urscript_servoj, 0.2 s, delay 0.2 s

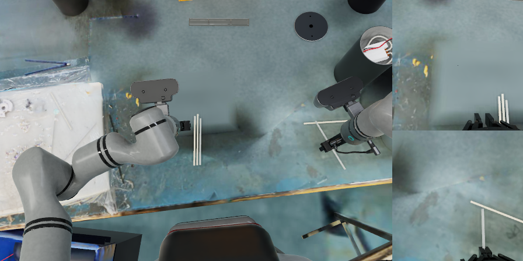R joints 27 64 -105 -102 -104 -97 194, 272 -337 39, 0 0 -100, 34 -94 0, 4. L joints -66 -102 118 92 131 101 -250, 367 62 46, 28 -2 -96, -4 -100 1, 14. Camera 148 -18 840, 24 3 -97, -10 -99 -6
servoj([0.4667, 1.1164, -1.8393, -1.7744, -1.8152, -1.6929, 3.3840]) # right
rq_move(241) # right
servoj([-1.1560, -1.7770, 2.0533, 1.5987, 2.2919, 1.7612, -4.3673]) # left
rq_move(200) # left

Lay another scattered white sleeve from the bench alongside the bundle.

servoj([0.6577, 1.2374, -1.9024, -1.7997, -1.8359, -1.7707, 3.6724]) # right
rq_move(255) # right
servoj([-1.0459, -1.6331, 1.9770, 1.6142, 2.2229, 1.7716, -4.2873]) # left
